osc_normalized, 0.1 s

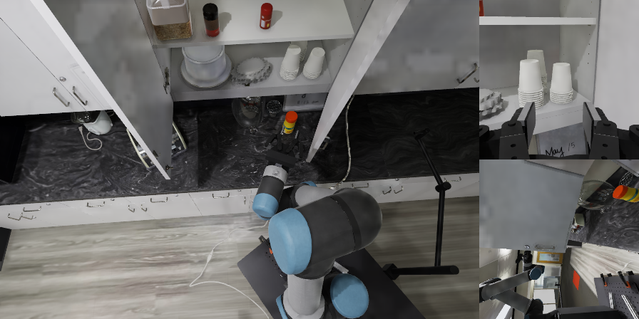R 492 -201 718, 52 -85 -7, -85 -52 0, 40. Camera 242 220 1552, 31 -25 -92, -62 -78 0

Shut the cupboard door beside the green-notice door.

[-0.104, -0.048, 0.002, -0.007, -0.009, -0.013, -0.10]
